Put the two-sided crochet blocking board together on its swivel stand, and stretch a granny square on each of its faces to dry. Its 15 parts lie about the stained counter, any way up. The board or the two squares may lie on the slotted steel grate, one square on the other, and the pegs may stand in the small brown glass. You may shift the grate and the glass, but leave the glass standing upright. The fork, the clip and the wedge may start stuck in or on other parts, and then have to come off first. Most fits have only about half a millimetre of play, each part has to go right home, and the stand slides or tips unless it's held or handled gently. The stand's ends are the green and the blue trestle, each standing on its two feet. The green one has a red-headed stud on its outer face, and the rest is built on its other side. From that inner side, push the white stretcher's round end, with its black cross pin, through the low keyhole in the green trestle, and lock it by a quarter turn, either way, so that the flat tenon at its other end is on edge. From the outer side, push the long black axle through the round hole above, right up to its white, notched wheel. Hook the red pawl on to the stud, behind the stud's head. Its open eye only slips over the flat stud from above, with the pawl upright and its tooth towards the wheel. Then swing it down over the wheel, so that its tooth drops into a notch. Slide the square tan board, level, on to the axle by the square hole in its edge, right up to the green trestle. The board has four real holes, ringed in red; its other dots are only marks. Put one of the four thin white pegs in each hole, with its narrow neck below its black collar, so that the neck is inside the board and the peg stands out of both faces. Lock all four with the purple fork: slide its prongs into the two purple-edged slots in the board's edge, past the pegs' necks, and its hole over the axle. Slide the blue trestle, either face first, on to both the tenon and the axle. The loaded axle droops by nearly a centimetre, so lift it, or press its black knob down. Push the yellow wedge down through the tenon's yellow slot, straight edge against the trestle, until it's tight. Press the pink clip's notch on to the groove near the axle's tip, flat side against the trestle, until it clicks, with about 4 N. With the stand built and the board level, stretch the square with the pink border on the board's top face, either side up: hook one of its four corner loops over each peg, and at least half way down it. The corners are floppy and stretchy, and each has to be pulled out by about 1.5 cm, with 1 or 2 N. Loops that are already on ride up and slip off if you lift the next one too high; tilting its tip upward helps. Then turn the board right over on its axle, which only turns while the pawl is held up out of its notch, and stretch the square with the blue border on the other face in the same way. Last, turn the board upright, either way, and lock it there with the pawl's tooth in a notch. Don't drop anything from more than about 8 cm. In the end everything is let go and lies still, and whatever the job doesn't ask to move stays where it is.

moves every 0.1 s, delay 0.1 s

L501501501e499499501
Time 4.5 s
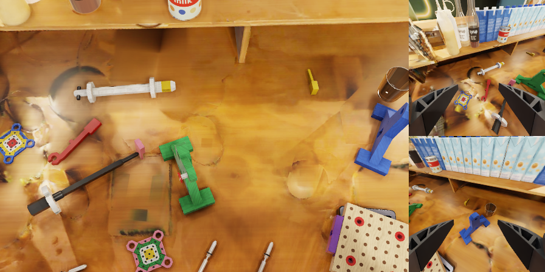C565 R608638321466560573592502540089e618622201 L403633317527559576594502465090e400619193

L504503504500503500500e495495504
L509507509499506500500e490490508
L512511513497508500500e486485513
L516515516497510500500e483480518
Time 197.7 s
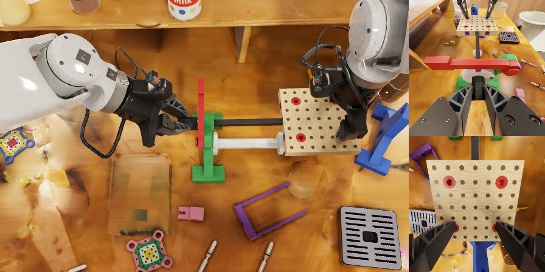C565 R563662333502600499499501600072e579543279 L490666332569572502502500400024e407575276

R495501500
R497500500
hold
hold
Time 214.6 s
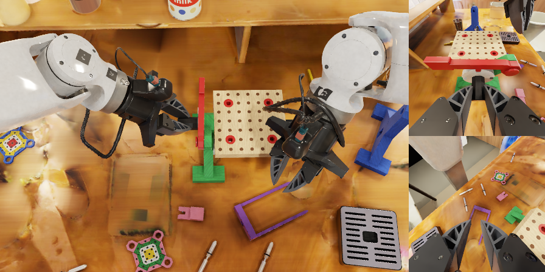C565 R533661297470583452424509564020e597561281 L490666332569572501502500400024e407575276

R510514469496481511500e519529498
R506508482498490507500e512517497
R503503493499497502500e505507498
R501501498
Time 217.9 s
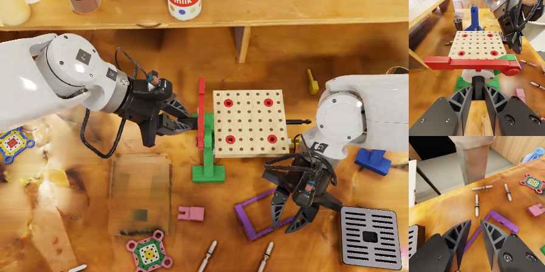C565 R536685286471576442411501545020e600581287 L490666332569572501502500400024e407575276

hold
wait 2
R501481500
R501460500
R499450503
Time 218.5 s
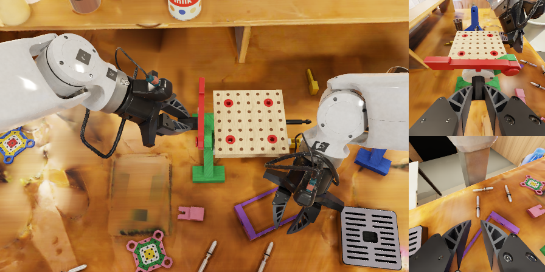C565 R536681285472576441410502545020e601579286 L490666332569572501502500400024e407575276

R499450502
R499470502
R499490502
hold
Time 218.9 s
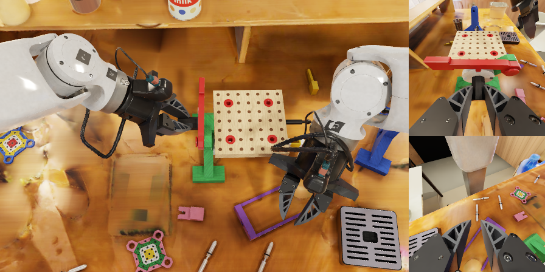C565 R536666286472576442410501545020e604571281 L490666332569572501502500400024e407575276

hold
R500500500501499500500e500499499
R501504502504498499500e498497500
R503509504507496497500e495493502
R505513506510494494500e491490504
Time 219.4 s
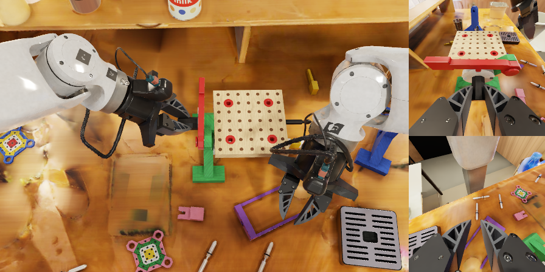C565 R536667287474579444410500543020e604570281 L490666332569572501502500400024e407575276

R506515509514492493500e488486504
R507516512516489493500e485483504
R508516515518487494500e483481504
R507514518520484495500e481479503
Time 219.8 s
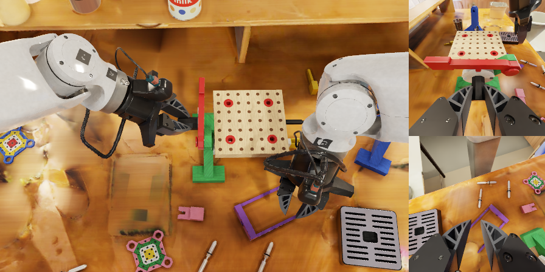C565 R539674292488591460405501531020e599565283 L490666332569572501502500400024e407575276

R506511520521482495500e480478501
R503508520521480497500e478477500
R499504519521478499500e478476498
R496500517519477500500e477477497
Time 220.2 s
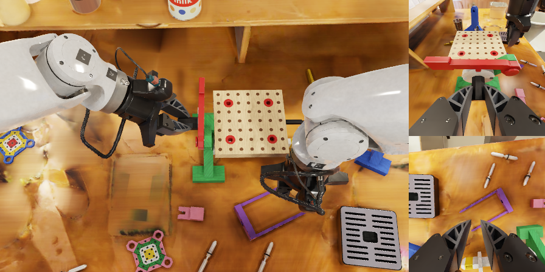C565 R540678301499599489400499505020e590556283 L490666332569572501502500400024e407575276

R492498512517476501500e477478496
R491497507515475501500e477479495
R490496500511475502500e478480493
R489495495508476502500e479482492
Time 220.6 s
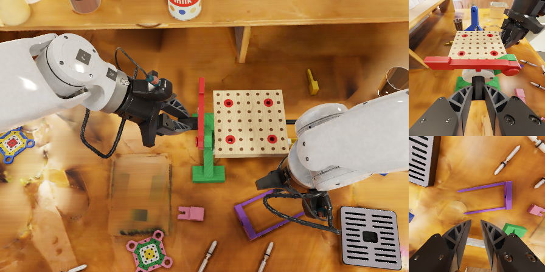C565 R536677306495599513405499470020e582547282 L490666332569572501502500400024e407575276

R491495491506478502500e481484492
R492496489505481501500e484486493
R495497489503485501500e487490494
R496498489501489501500e490492495
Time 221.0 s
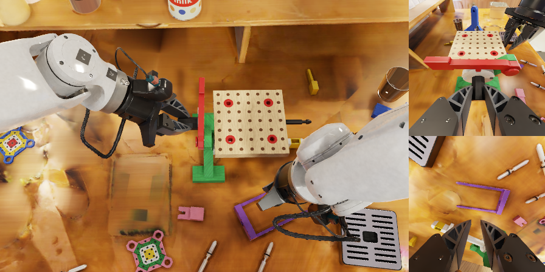C565 R531675303487597519418500443020e575542279 L490666332569572501502500400024e407575276

R500499494501493500500e494495497
R501500497500497500500e497498499
hold
hold
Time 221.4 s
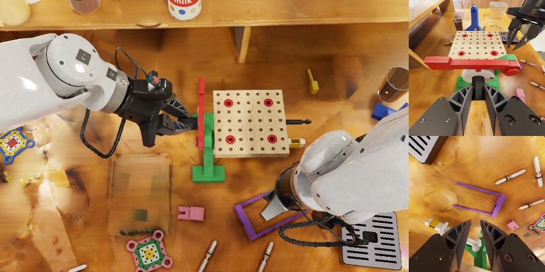C565 R531675301484597518423500436020e573540278 L490666332569572501502500400024e407575276

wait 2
R500500501501499499500e498500500
R499499503502495499500e497499500
R496498505504489500500e496498499
R496498506505485500500e495498499
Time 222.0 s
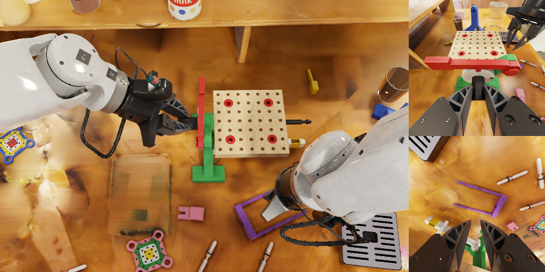C565 R530674301484597519427501432020e572539278 L490666332569572501502500400024e407575276

R496498506506482499500e493497499
R495497505507478499500e492497498
R495497503507475498500e492496498
R497499499506474497500e491496498
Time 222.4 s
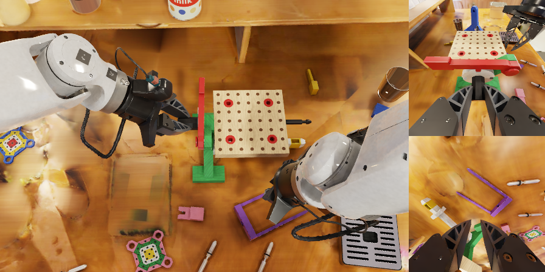C565 R528673303479595523450509414020e569538277 L490666332569572501502500400024e407575276

R497500496505473497500e490496498
R500500493504474497500e491496497
R502500492503475496500e492496497
R504501490502476495500e492497497
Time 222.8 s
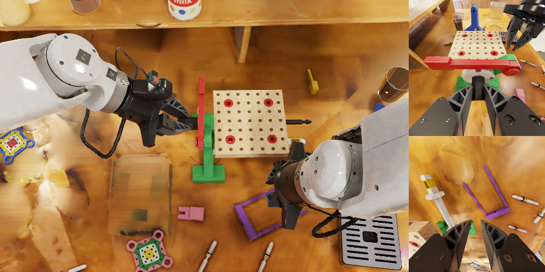C565 R527673301474595520487517402020e566537276 L490666332569572501502500400024e407575276

R505502491501479496500e492497498
R506502492501483496500e494498498
R506501495501487497500e496498498
R504501496500492498500e497499499
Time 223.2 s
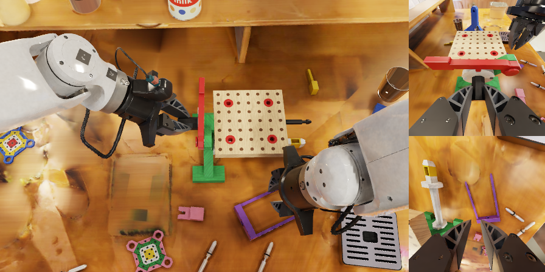C565 R529674297475596514517518403020e563536275 L490666332569572501502500400024e407575276

R502500499500497499500e498500500
hold
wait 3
R497501499499498501500e501501501
R491502495497494503500e503504504
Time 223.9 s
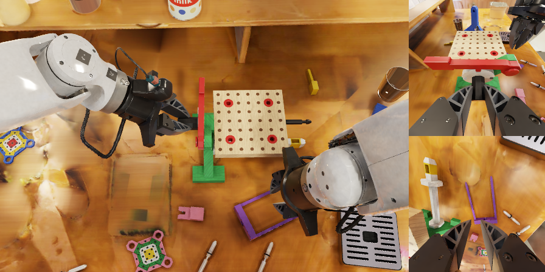C565 R530674297475596512522518404020e563536275 L490666332569572501502500400024e407575276

R484503489495488505500e507508509
R480504484493482507500e511512512
R481504480491477507500e513515514
R486504479490474506500e515518516
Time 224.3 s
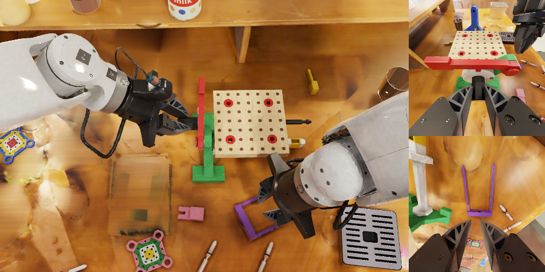C565 R524675291467595498541512410020e565539278 L490666332569572501502500400024e407575276

R494505480491473506500e516520516
R504507482492473504500e516521515
R513508485493475501500e515520513
R517508491494477500500e514519511
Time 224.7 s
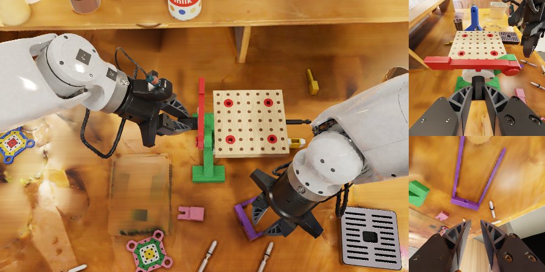C565 R524677282469591472573505432020e571546284 L490666332569572501502500400024e407575276

R519508495496480500500e512517509
R517507498498485499500e510513506
R511505499499492499500e506508504
R502502500e503504502
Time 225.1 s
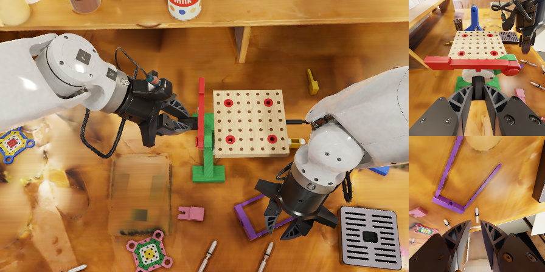C565 R532680280479590461589500454020e575552287 L490666332569572501502500400024e407575276

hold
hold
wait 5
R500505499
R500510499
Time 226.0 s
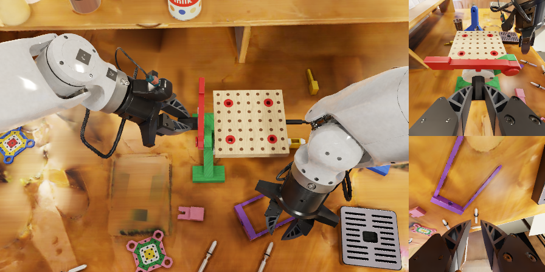C565 R532681280480589460589500455020e576553288 L490666332569572501502500400024e407575276

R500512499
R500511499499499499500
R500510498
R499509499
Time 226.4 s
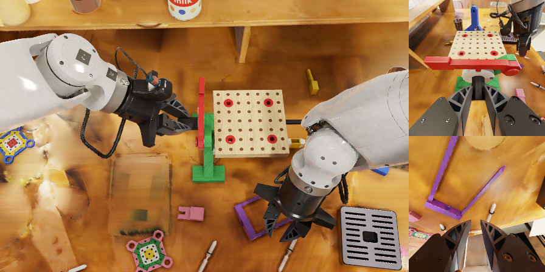C565 R532685279480589459589499455020e575556290 L490666332569572501502500400024e407575276

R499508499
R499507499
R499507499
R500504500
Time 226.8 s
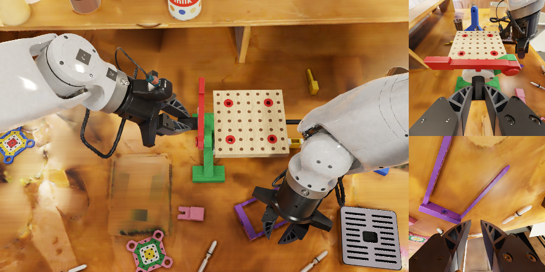C565 R532688279480589459589499455020e574559292 L490666332569572501502500400024e407575276

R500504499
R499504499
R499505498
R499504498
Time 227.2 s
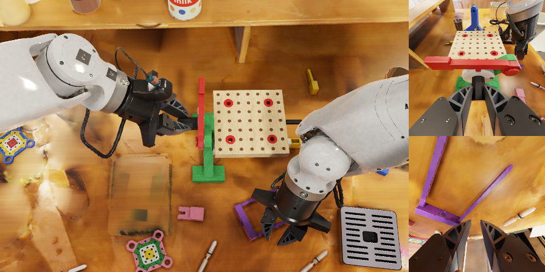C565 R532690279480589459589499455020e574561292 L490666332569572501502500400024e407575276

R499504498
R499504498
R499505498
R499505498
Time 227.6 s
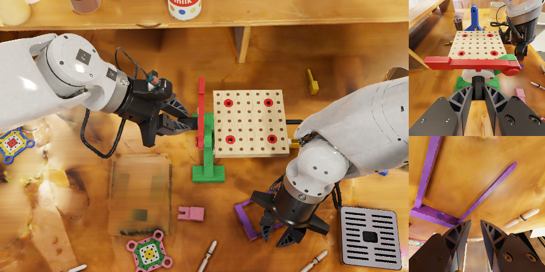C565 R531692278480589459589499455020e573562293 L490666332569572501502500400024e407575276

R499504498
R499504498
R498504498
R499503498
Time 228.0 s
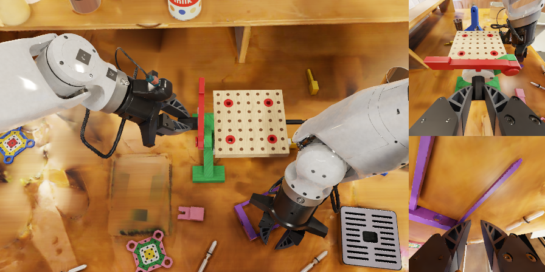C565 R531693277480589459589499455020e573563294 L490666332569572501502500400024e407575276

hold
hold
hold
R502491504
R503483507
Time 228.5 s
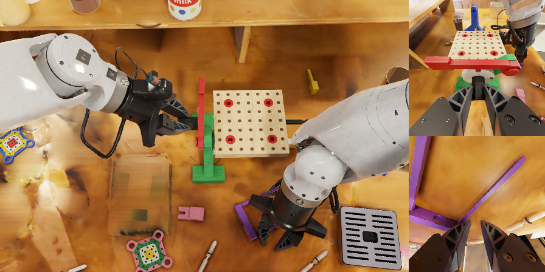C565 R531693277480589459590499455020e573563294 L490666332569572501502500400024e407575276

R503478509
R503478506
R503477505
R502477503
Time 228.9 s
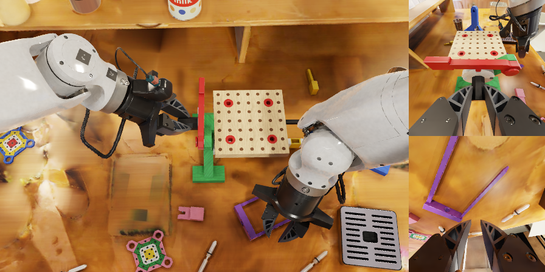C565 R532685280481589459590499456020e574557290 L490666332569572501502500400024e407575276

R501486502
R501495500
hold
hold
